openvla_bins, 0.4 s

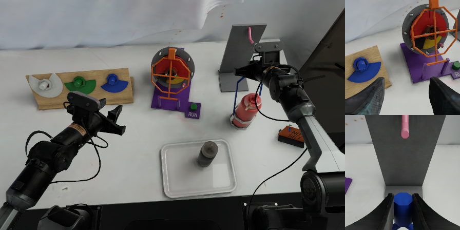R 266 -167 767, -4 -44 90, 100 -6 2, 18. L -176 -25 665, 35 -51 79, 92 36 -17, 46. Camera 871, -1 -42 -91

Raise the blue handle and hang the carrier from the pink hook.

129 148 107 166 126 128 6 128 128 128 128 128 128 118
